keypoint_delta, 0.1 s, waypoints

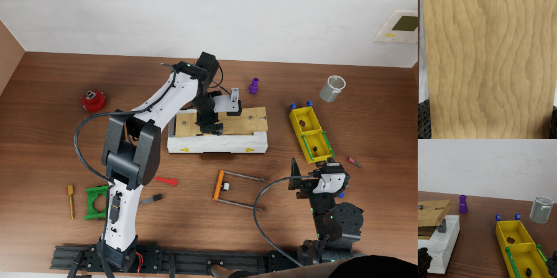R 286 651 262, -3 8 100, 100 -7 3, 89. L 48 733 433, 42 91 -1, 1 -2 -100, 80. Camera 836, 2 89 45, 100 -2 0

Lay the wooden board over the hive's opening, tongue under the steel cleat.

R500500500 L499501499498501542499499459
